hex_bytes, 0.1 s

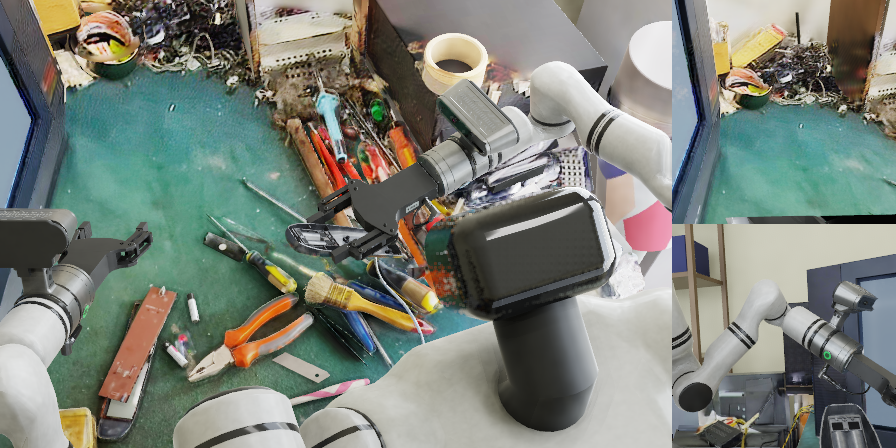R -6 737 480, -84 7 -54, -54 1 84, 45. L -263 766 502, 6 54 84, 100 -5 -4, 62. Camera 956, 0 83 56, 100 0 0

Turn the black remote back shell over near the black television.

8068087FC7FF7F562276D82788F7CF770827846000
